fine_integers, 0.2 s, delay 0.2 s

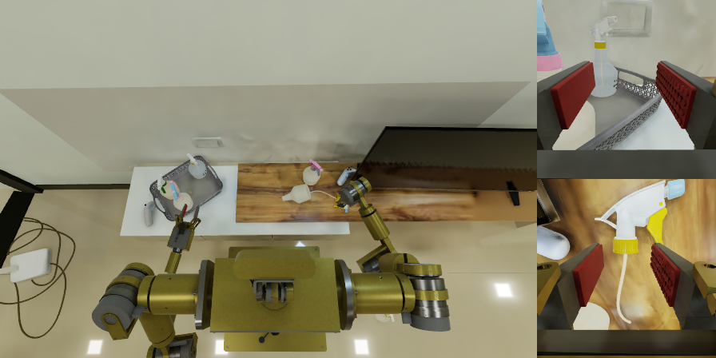R 454 -339 69, 19 4 -98, -94 30 -17, 43. L 388 397 132, 98 -19 -6, -19 -98 4, 53. Camera -9 2 1410, 39 2 -92, 0 -100 -2
45415,-33859,6867,-17639,23831,-1254,4334,38789,39715,13180,21750,-1681,20400,5330

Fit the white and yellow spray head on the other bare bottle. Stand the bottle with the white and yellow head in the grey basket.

45423,-33840,6873,-17648,23819,-1251,4514,41523,33763,14504,20936,-4053,20804,5524
